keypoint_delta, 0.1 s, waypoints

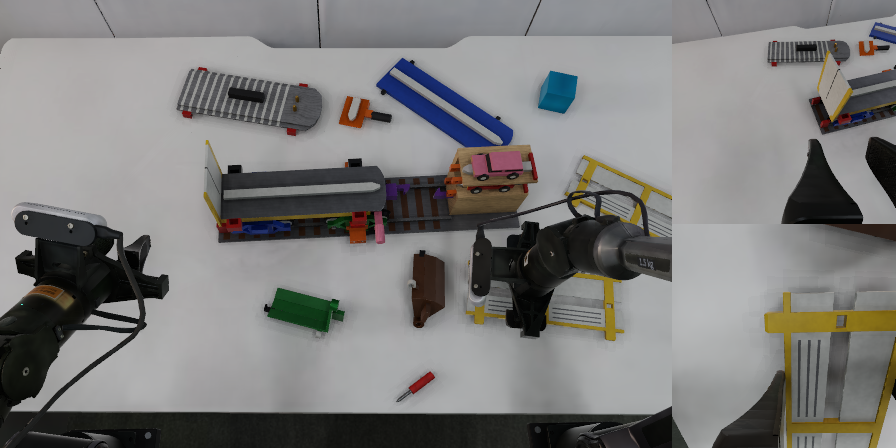R 266 805 223, 0 100 3, 13 -3 99, 85. L -258 611 229, 14 64 75, 98 0 -18, 39. Camera 845, -1 92 38, 100 1 0

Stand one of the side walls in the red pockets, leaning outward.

R490436516469498549504503454 L500500500503501500494500500
